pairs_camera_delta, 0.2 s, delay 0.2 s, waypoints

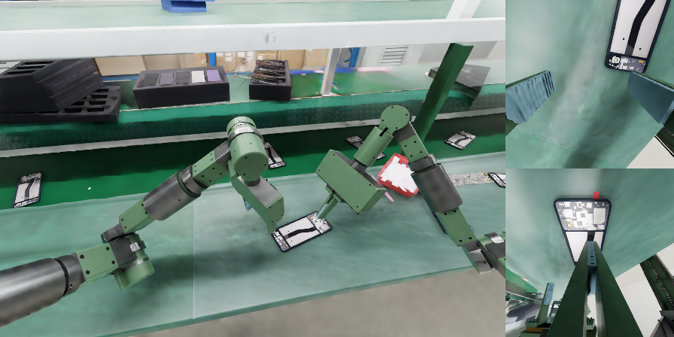R 182 119 630, -41 80 44, 44 60 -67, 0. L 19 125 625, 14 67 73, 58 54 -61, 86. Base. Camera 565, 1 -75 -66

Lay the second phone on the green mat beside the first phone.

R: position x=+0 y=-1 z=+0 rotation rx=-0.1 ry=+0.0 rz=-0.3 | L: position x=-109 y=-15 z=+16 rotation rx=+0.3 ry=-9.3 rz=-8.0
